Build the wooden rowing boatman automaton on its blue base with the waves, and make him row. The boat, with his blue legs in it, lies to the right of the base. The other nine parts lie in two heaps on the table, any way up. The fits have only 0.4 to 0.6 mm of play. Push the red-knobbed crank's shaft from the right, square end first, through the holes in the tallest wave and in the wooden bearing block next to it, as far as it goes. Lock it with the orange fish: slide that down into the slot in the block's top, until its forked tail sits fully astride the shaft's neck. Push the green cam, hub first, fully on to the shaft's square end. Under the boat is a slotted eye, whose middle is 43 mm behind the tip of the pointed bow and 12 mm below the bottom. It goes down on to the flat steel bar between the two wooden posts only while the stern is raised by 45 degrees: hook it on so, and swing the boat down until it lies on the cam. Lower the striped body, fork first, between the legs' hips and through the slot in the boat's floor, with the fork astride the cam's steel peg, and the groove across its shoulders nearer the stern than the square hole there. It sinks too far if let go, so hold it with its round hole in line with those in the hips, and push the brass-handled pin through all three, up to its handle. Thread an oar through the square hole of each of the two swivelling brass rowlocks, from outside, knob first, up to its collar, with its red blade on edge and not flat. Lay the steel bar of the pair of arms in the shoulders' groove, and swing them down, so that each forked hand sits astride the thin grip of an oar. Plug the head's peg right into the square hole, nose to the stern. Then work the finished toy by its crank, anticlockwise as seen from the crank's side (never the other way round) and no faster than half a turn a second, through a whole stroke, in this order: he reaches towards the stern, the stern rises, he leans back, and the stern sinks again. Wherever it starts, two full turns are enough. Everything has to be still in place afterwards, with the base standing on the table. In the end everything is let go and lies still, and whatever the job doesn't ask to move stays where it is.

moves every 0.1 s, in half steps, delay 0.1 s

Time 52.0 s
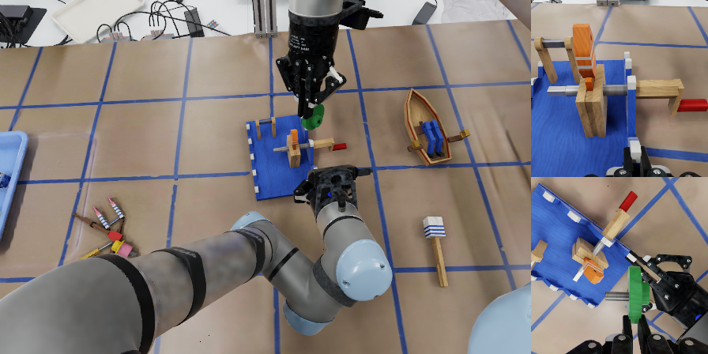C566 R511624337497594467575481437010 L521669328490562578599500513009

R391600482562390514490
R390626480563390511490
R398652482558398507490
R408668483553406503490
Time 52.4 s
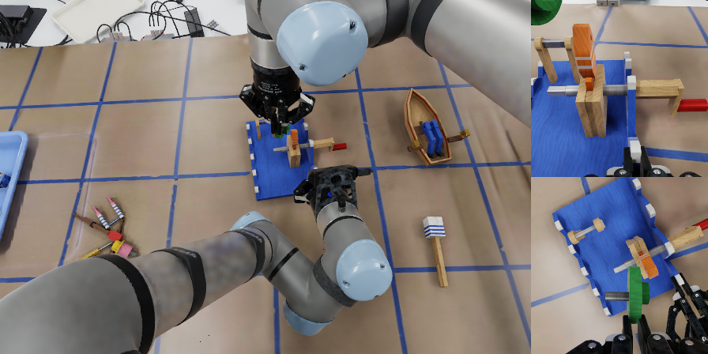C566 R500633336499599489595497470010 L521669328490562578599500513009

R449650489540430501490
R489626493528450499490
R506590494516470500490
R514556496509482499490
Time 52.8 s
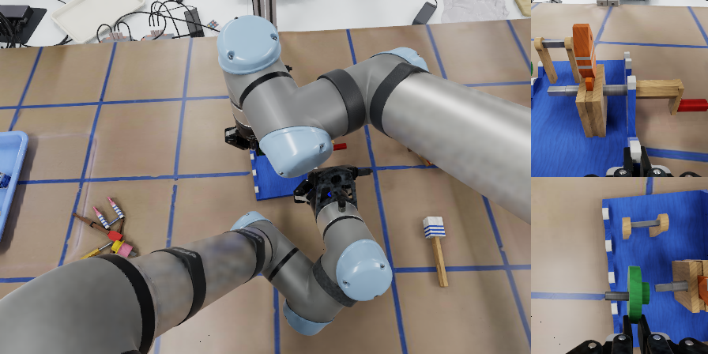C566 R490651334498600510600502506010 L521669328490562578599500513009

R511532498504492500490
R509518499
R504512500
R504510500
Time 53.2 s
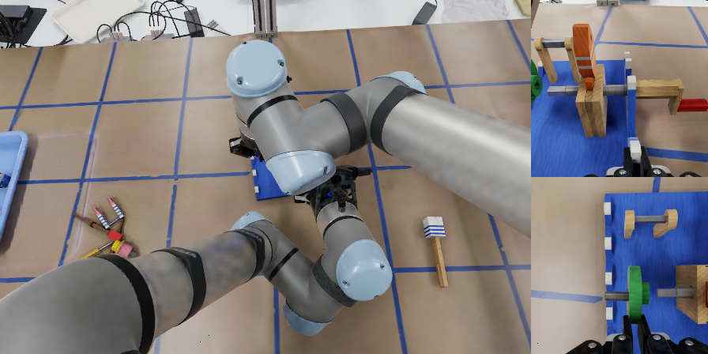C566 R491657334497599513599501513010 L521669328490562578599500513009

R502508499
R502504499
hold
hold
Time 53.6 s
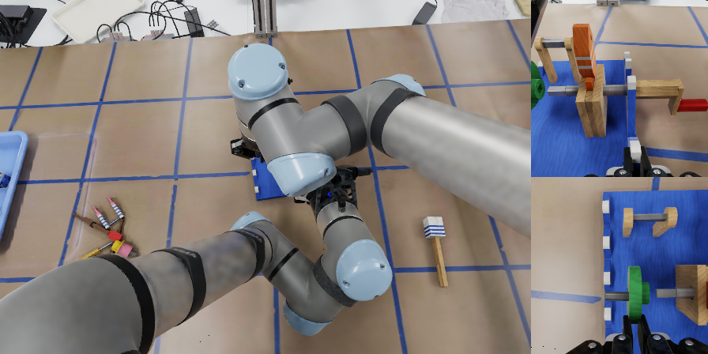C566 R492658334497599513599501513010 L521669328490562578599500513009

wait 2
R501498502489496497490
R504498502481494495490
R502498503482494497490
R501500502486494497490
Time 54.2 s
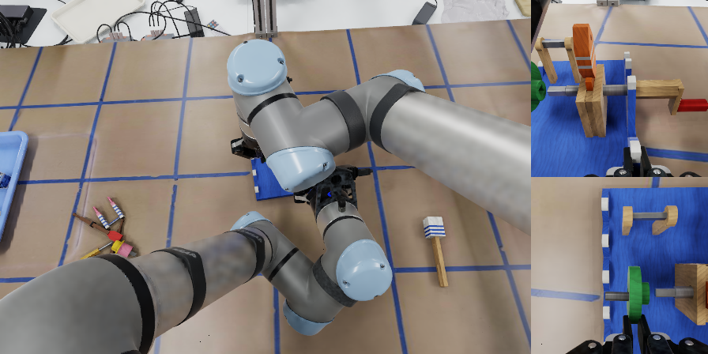C566 R492658334498599510599500514010 L521669328490562578599500513009

R504500502492496498490
R508500502
R508498502
R511498503
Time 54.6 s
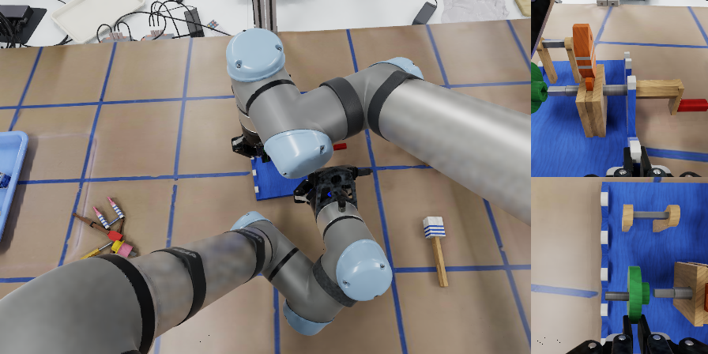C566 R493658334499600505599500515010 L521669328490562578599500513009

R511498503
R510498501
R510498501
R510496501
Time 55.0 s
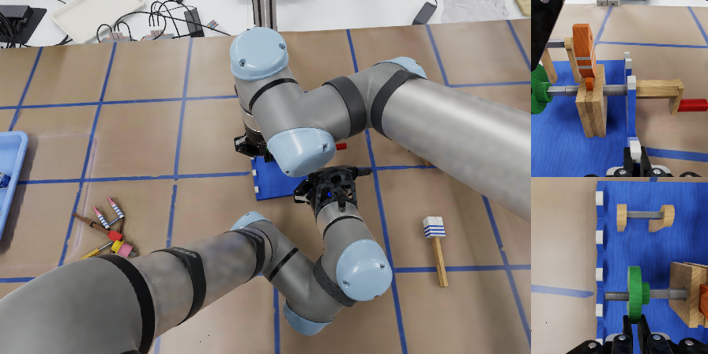C566 R494659334500600505599500516010 L521669328490562578599500513009

R511496503
R516496504
R521496504
R525496506
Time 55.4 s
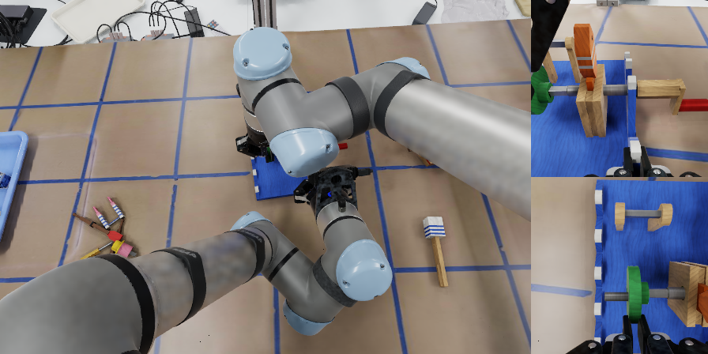C566 R495658334499600505599500516010 L521669328490562578599500513009

R524496504
R521498504
R518498503
R500500500
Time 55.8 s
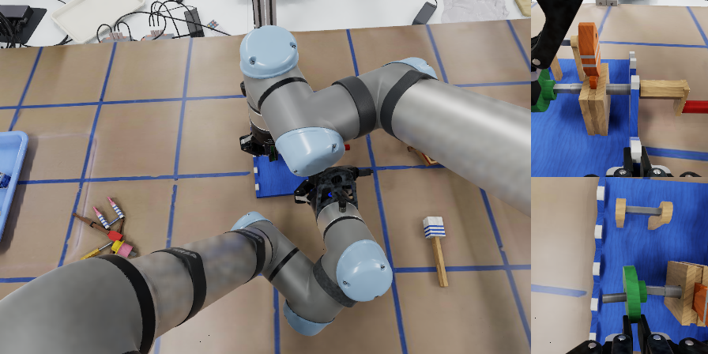C566 R497658335499600505599501516010 L521669328490562578599500512009

R500500500
L497502502
L497502502
L497502502
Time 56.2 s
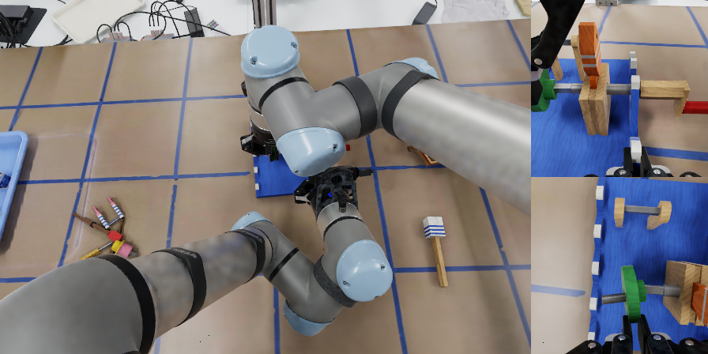C566 R497658335499600505599500516010 L522669328490562578599500512009

L497502502
L497502502
R501502506497508499490 L496502500
R503504512495518496490 L496502500
R503504512495518496490 L496502500
R503504510496514498490 L496502500
R509504506497508499490 L496502500
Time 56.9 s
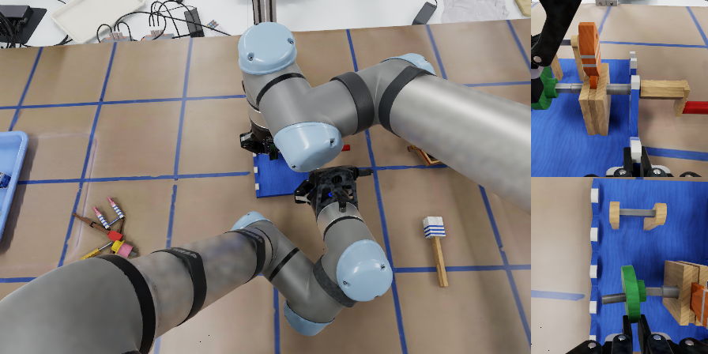C566 R497658335500600504599500511010 L522669328490562578599500512009

R500500500500500500490 L496502500
R500500500500500500490
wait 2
R497500499
R496500500 L496502500
R496500500498504497490
R497498502495508496490
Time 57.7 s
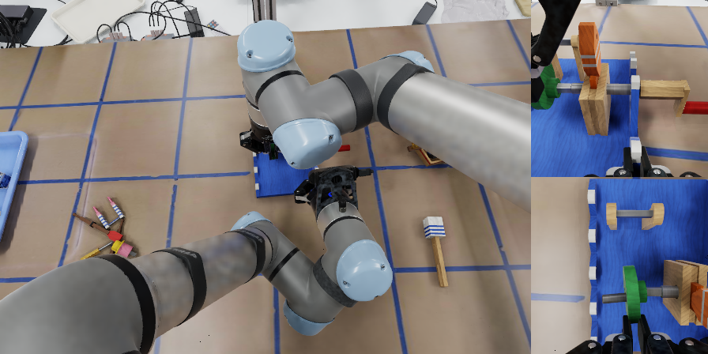C566 R497658336500600503600499509010 L522669328490562578599500512009

R499498503495508496490
R504500502496506498490
R511500503
R515500502
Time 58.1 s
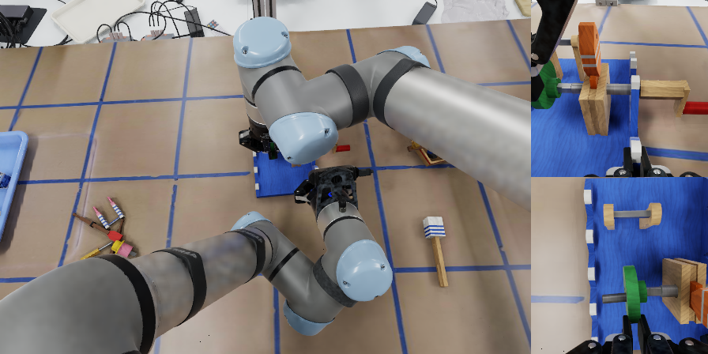C566 R497658336502600501600498506010 L522669328490562578599500512009

R518500503
R520500502
R520500502
R518500503
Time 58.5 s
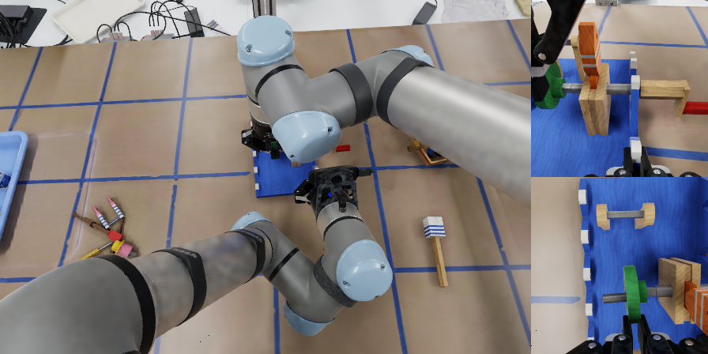C566 R498658336502600501600498506010 L522669328490562578599500512009

R518500503
R518500503
R500500500 L496502500
R500500500 L496502500
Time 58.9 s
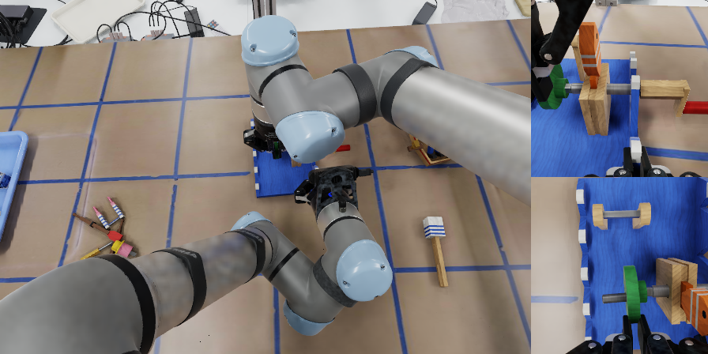C566 R499658336501600501600499506010 L522669328490562578599500512009

L496502500
L496502500
L496502500
L496502500
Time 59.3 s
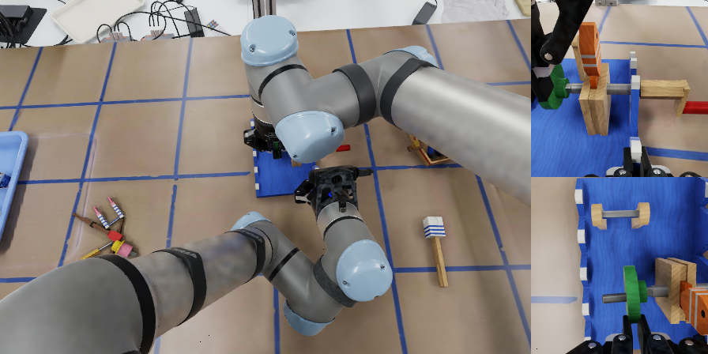C566 R499658336502600501600498506010 L522669328490562578599500512009

L496502500
R501500502500502500490 L496502500
R504500502499506498490 L496502500
R505500501 L496502500
R508500502 L496502500
R510500501 L496502500
R510500501 L496502500
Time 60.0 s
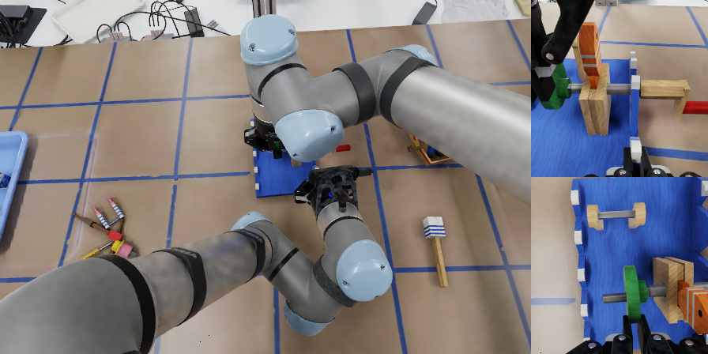C566 R500658336502600500600498504010 L522669328490562578599500512009

R510500501 L496502500
R513500502 L496502500
R510500501 L496502500
R508500502 L496502500
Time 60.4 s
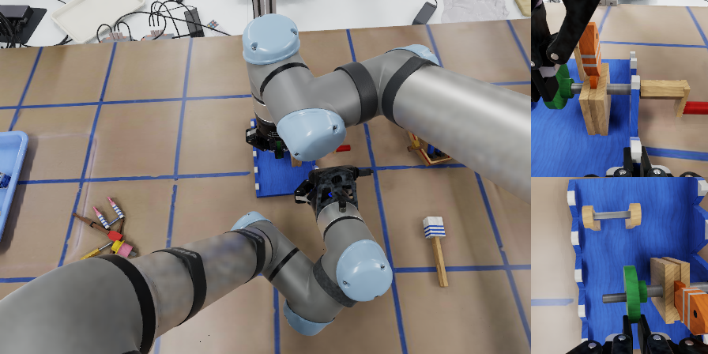C566 R500658336502600500600498503010 L522669328490562578599500512009

R507500500 L496502500
R507500500 L496502500
R507500500 L496502500
R507500500 L496502500
R507500500 L496502500
R507500500 L496502500
R507500500499500498514 L496502500500498500514
R508500502499500498511 L496502500500498500511
R508500502499500498511 L496502500500498500511
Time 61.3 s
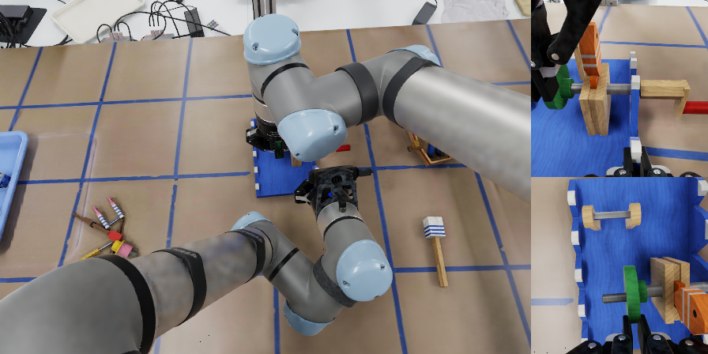C566 R500658336502600500600498503010 L522669328490562578599500512009

R507500500499500498511 L496502500500500500511
L498500501500500500505
hold
hold
